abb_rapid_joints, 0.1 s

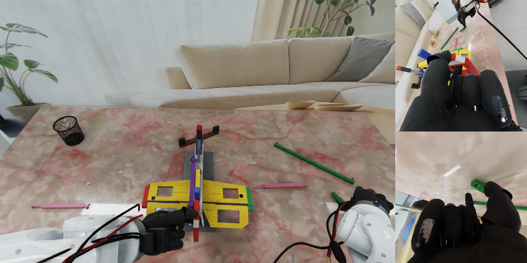R joints -104 -62 95 -89 -63 37 12, 388 -503 32, 45 16 -88, -34 94 -1, 35, tips -5 -133 192, 6 -171 188, -26 -133 97, -14 -131 88, 7 -125 77. L joints 53 -34 -9 -132 -106 5 55, 290 -10 190, 34 -94 2, 2 -2 -100, 26, tips -43 131 192, -34 153 185, -41 124 94, -31 126 85, -12 122 85. Camera 96 -12 689, 68 -1 -73, 0 -100 1
T_ROB_R: MoveAbsJ [-103.8,-61.6,95.1,-89.3,-62.6,36.6,12.0], vmax, fine, tool0;
T_ROB_R: g_MoveTo 34.6;
T_ROB_R: Set_thumb [-4.5,-133.2,191.7];
T_ROB_R: Set_index [6.3,-170.9,188.1];
T_ROB_R: Set_middle [-26.1,-133.2,96.6];
T_ROB_R: Set_ring [-13.6,-130.6,87.8];
T_ROB_R: Set_little [7.3,-125.0,76.9];
T_ROB_L: MoveAbsJ [52.7,-33.9,-8.7,-132.2,-105.7,5.3,54.6], vmax, fine, tool0;
T_ROB_L: g_MoveTo 26.4;
T_ROB_L: Set_thumb [-42.9,131.4,192.2];
T_ROB_L: Set_index [-34.4,152.6,184.8];
T_ROB_L: Set_middle [-40.7,123.7,93.6];
T_ROB_L: Set_ring [-30.6,125.7,85.2];
T_ROB_L: Set_little [-12.0,122.4,84.7];

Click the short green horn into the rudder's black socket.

T_ROB_R: MoveAbsJ [-101.0,-63.2,93.8,-84.6,-62.7,36.2,9.6], vmax, fine, tool0;
T_ROB_R: g_MoveTo 33.3;
T_ROB_R: Set_index [5.8,-171.8,188.5];
T_ROB_R: Set_ring [-13.7,-130.7,87.8];
T_ROB_L: g_MoveTo 12.7;
T_ROB_L: Set_thumb [-43.1,131.6,192.1];
T_ROB_L: Set_index [-34.5,152.9,184.9];
T_ROB_L: Set_ring [-30.7,125.8,85.1];
T_ROB_L: Set_little [-12.0,122.5,84.7];
